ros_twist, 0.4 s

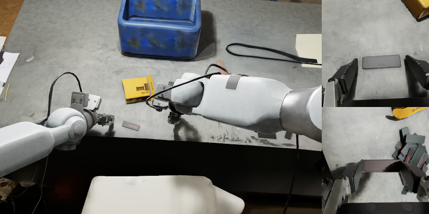R 648 -88 67, 44 1 -90, 87 -23 43, 62. L 664 174 7, 57 -12 -81, -20 -98 0, 77. Camera 145 1 850, 55 -5 -83, -3 -100 4

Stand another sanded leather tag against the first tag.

right_twist: {linear: {x: 0.025, y: 0.090, z: 0.005}, angular: {x: -0.30, y: 0.01, z: 0.68}}
right_gripper: {position: 0.052}
left_twist: {linear: {x: 0.000, y: 0.000, z: 0.000}, angular: {x: 0.00, y: 0.00, z: 0.00}}
left_gripper: {position: 0.076}
